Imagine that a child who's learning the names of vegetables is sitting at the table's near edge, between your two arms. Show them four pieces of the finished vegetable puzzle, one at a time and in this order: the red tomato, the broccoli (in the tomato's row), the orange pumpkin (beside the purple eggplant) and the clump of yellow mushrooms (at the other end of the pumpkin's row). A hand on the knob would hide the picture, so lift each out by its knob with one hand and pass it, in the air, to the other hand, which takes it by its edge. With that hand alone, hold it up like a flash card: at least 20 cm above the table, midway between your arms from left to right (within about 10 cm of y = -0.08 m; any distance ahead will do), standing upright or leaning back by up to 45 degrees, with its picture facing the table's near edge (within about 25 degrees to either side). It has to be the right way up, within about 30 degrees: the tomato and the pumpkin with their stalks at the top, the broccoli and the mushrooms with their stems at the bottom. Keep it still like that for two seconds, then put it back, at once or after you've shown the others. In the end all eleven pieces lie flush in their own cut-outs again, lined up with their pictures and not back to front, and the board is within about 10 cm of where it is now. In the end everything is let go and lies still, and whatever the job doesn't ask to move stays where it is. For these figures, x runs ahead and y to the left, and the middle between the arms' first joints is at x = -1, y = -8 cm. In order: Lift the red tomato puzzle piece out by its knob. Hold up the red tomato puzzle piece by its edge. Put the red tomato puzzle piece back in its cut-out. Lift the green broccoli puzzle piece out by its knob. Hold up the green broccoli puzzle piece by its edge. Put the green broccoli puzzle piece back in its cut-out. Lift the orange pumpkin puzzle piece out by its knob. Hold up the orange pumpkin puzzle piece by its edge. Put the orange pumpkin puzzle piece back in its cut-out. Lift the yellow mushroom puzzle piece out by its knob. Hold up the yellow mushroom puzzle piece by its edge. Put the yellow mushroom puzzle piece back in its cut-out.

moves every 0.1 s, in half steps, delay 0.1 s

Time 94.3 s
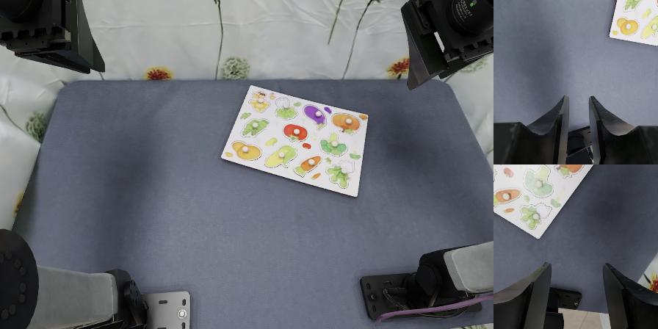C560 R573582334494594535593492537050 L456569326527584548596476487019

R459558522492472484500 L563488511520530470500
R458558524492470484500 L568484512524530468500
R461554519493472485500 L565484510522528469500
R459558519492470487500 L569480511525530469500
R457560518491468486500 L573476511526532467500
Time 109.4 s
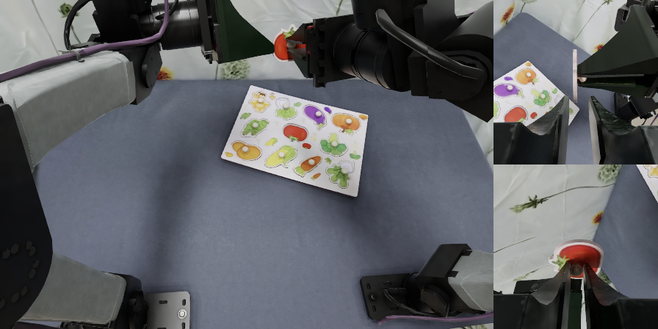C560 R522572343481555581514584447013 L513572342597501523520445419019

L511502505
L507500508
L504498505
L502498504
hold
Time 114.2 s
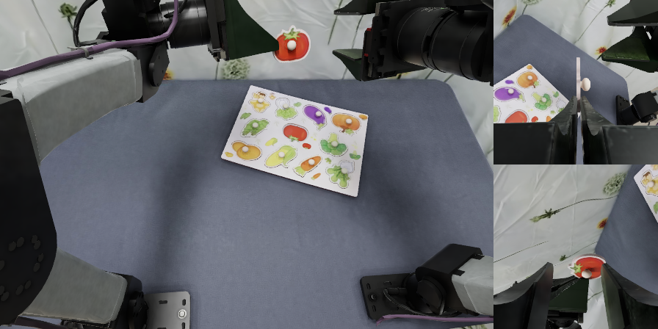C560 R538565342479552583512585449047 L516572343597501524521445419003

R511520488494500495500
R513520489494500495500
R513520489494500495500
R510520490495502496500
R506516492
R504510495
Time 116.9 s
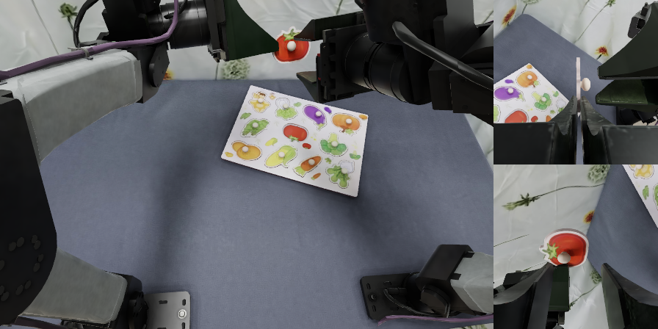C560 R525573338482557580517582446047 L516573343597502524521445419003

R483484530505502506500
R482484531505502506500
R484482525505502506500
R486484527505500506500
R488482526505500506500
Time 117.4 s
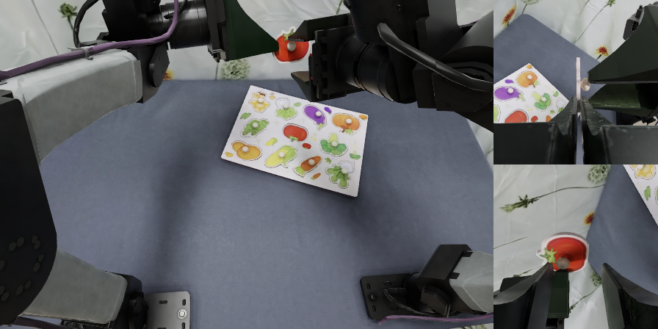C560 R523574339483557580516582445047 L516573343597502524521445419003

R490482525505500506500
R486486519
R485486517
R485488517
R487490515
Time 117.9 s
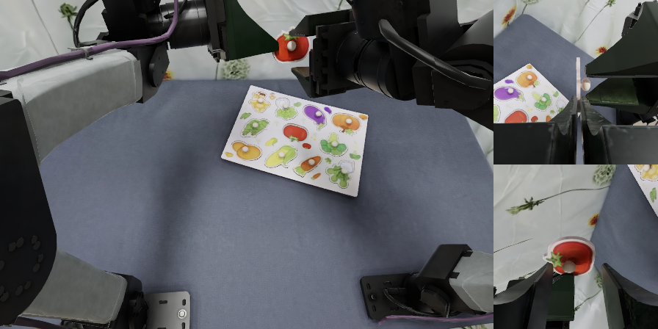C560 R523573341483555581514583446047 L516573343597501524521445419003

R488488513
R490484507
R493486502
R496494499
hold
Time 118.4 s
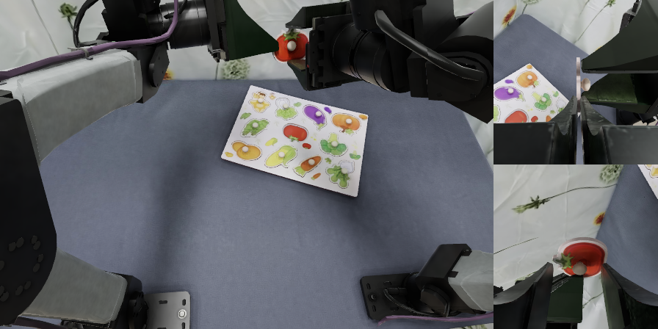C560 R522572343482554582513584448047 L516573343597501524521445419003

hold
hold
R500502500500500497460
R500502500500500497460
R501502498498500499470
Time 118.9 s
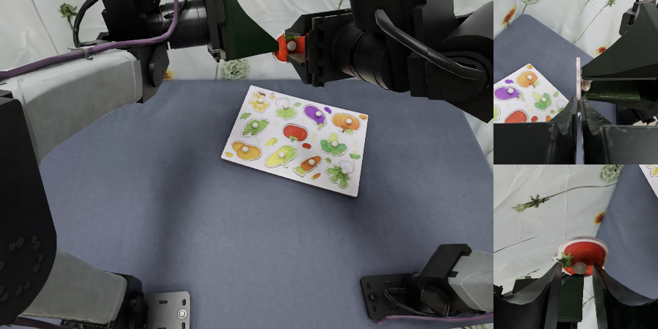C560 R522572343481554582514584447021 L516572343597501524521445419003

R502498501502502501488
R502498501502502501489
R502498501502502501489
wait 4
L501500498498502499517
L501500498498502499517
L500500500500500500512
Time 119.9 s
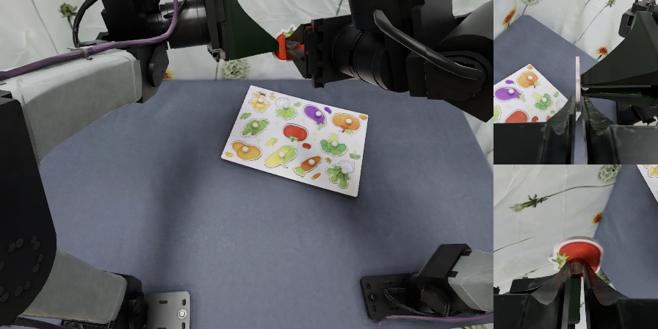C560 R522572343481554582514584448013 L515572343597501524521445419012

R503502500
R502504497 L499500504
R502504497 L499500504
R502504497 L490500503
R504506498 L481500499
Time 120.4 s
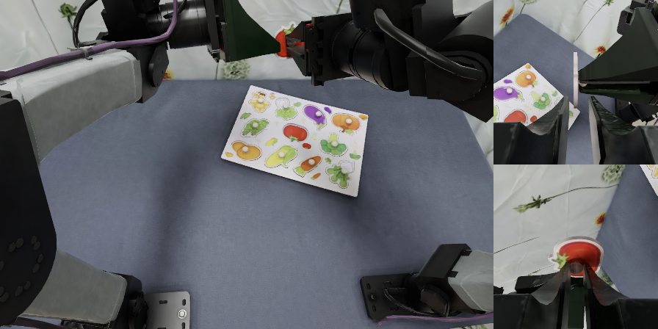C560 R522571343482553583513585448013 L516572343597501523520445419019

R502506497 L466502492
R502506497 L451500489
R502510497496496492490 L441496486
R504514498495494486490 L441496482
R504524498492486474490 L451498482502502501500
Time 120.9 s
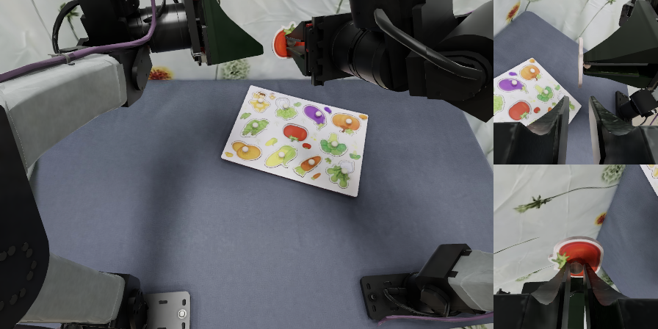C560 R522571343482554582513584448013 L508573342597502525522445420019

R506532499488478462490 L461500482
R506538502486470455490 L478498486
R506544499483466453490 L488502489
R504548495481462451490 L495504494
R503550492481458451490 L495506496
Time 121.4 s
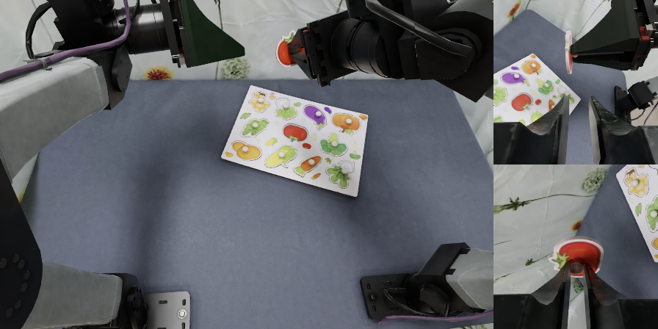C560 R523576344485561578535577447013 L502572340597501525521445419019

R503552492481456451490 L495506496
R504552491480456453490 L495506496
R504550491479454455490 L496504499
R506548492480454456490
R507548490479454457490
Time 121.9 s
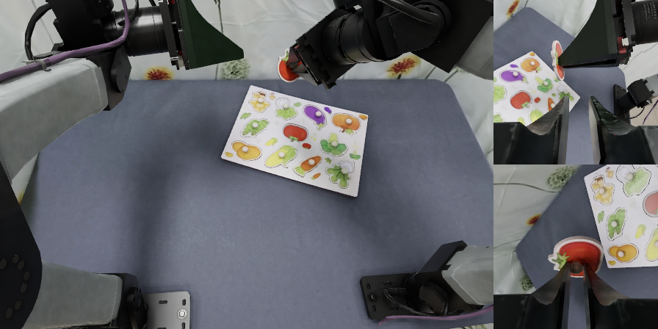C560 R525584345488571569565559451013 L502573339597502524521445419019

R507548490478452459490
R507548490478452459490
R508550489477450461490
R508550489477450461490
R511550488475448462490
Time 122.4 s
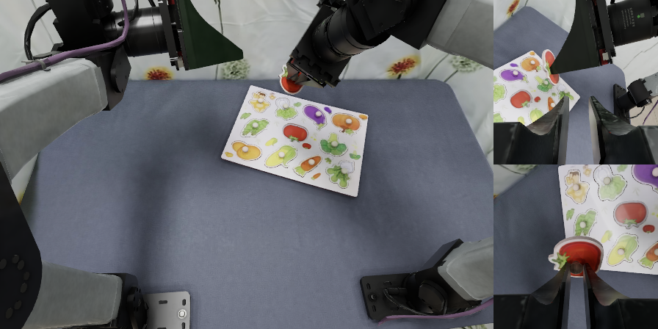C560 R526591345490580560586537465013 L502573339597502524521445419019

R510548490474448464490
R511548488473448466490
R511548488474448468490
R512548484474446468490
R513548485472446470490
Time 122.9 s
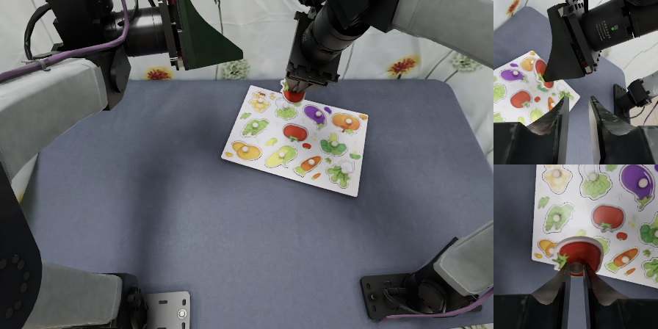C560 R527599345493587549598515488013 L502573339597502524521445419019

R512548487472446470490
R512548487471444472490
R513550485470444473490
R515548483469444475490
R516548485468444476490
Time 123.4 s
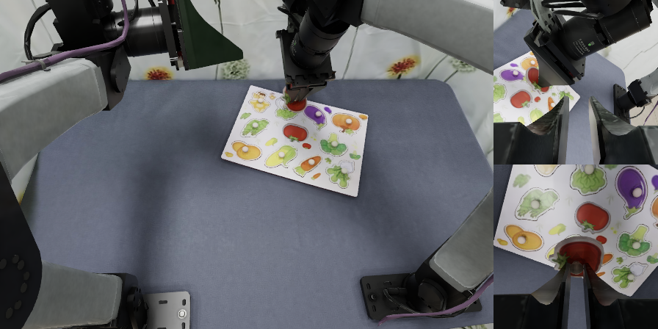C560 R529606346495593537599498516013 L502573339597502524521445419019

R516546485468444476490
R515548483466444478490
R516548482467442481490
R517548480466442482490
R520548480465442484490
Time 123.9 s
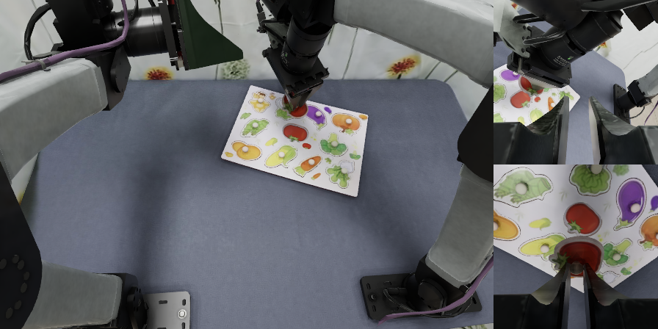C560 R530613347498597526588489546013 L502573339597502524521445419019

R517546480465444484490
R517548480463444486490
R516548477462444487490
R516546477461442489490
R519546477460442491490
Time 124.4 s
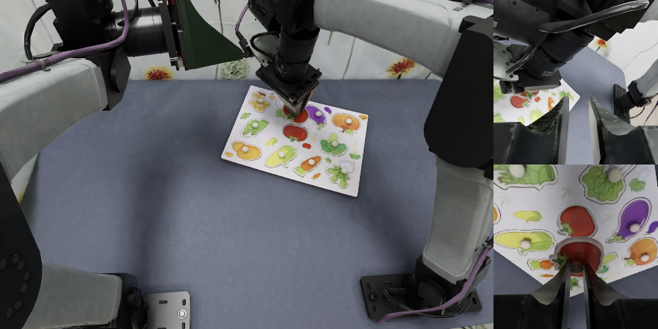C560 R532620348501599514569489572013 L502573339597502524521445419019

R519546477460442491490
R519546474459444492490
R517544473460450493490
R516540472464458496490
R516534472467468498490
